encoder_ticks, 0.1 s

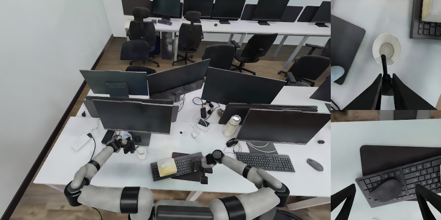R joints -71 68 -86 -117 -42 -40 -54, 298 -176 134, -2 1 -100, 1 100 1, 89. L joints -56 80 -63 -107 30 21 -50, 413 293 170, 16 -39 -91, -93 -38 0, 15. Camera -50 76 1176, 64 1 -77, 5 -100 3
1239,2819,1074,722,1568,1597,1439,89,1414,2954,1336,830,2393,2288,1474,15

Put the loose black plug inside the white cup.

1239,2819,1074,722,1568,1597,1439,90,1415,2951,1337,822,2410,2298,1493,11
